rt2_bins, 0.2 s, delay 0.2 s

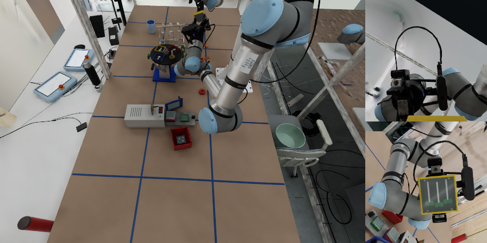R 334 -59 502, 12 93 -36, 58 22 78, 87. L 303 52 508, -12 -94 31, -86 26 44, 56. Camera 377 1107 1048, 1 -55 -83, -100 -3 1

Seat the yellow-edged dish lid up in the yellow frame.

0 128 127 128 127 129 128 2 128 128 128 128 128 128 209
